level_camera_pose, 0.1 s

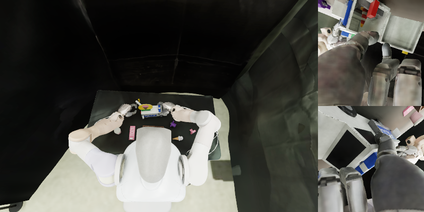R 30 1139 510, -58 81 -4, 9 1 -100, 73, tips -57 -57 202, -56 -147 200, -22 -78 98, -3 -80 91, 16 -86 80. L -182 1119 512, 65 70 30, -6 -34 94, 15, tips -41 84 193, -39 107 192, -25 78 97, -3 80 94, 15 86 83. Camera 1219, 2 90 44, 100 -2 0
R507785377442581496509501400073t500500500i500500500m500500500r500500500l500500500 L454780378565570530494466594015t500500500i500500500m500500500r500500500l500500500

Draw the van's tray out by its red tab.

R507785377442581496509501400054 L457785374570566527480483596022t499498501i499502501
